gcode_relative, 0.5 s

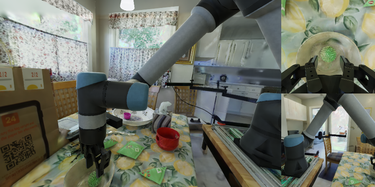R 604 168 74, 0 0 -100, -90 44 0, 48. Camera 426 452 395, 15 -97 -21, -98 -16 7

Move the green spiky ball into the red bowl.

G91 G1 X0.0 Y-0.2 Z-27.6 A0.0 B0.0 C0.0 S48.0
